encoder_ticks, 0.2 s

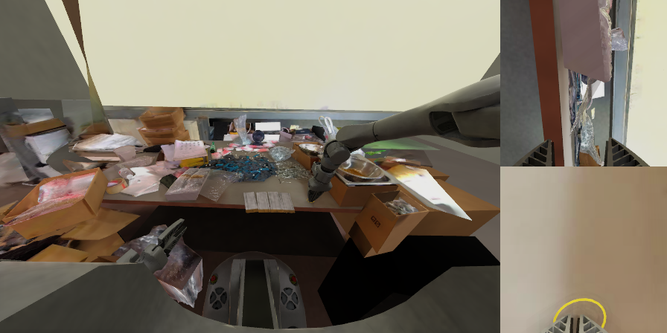R joints 24 -43 -140 -77 146 -40 -26, 342 -314 16, 22 -1 -98, -5 -100 0, 3. L joints 114 -1 -43 -95 -77 59 -37, 159 323 30, 94 -33 0, 0 0 100, 38. Base. Camera -237 23 564, 86 0 -51, 0 -100 0
2319,1563,451,1178,3704,1590,1752,3,3346,2037,1563,970,1167,2721,1631,38,0,0,2048

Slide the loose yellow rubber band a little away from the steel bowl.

2323,1556,449,1162,3706,1594,1745,4,3346,2037,1563,970,1167,2721,1631,39,0,0,2048
